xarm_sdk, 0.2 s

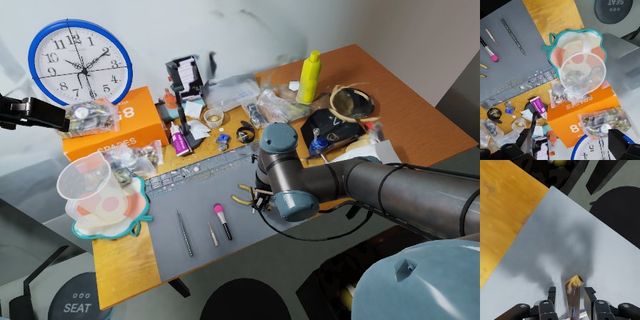R 439 -49 17, 2 4 -100, -87 49 0, 35. L 379 356 413, 47 -1 -88, 3 100 0, 88. Camera 73 5 752, 58 3 -82, 3 -100 -1
right.set_servo_cartesian([439.2, -49.3, 17.1, -179.9, 2.5, -119.6])
right.set_gripper_position(342)
left.set_servo_cartesian([379.0, 356.1, 412.5, 179.7, 28.0, 178.1])
left.set_gripper_position(850)

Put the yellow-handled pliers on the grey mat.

right.set_servo_cartesian([437.2, -48.4, 12.5, -180.3, 2.3, -119.6])
right.set_gripper_position(0)
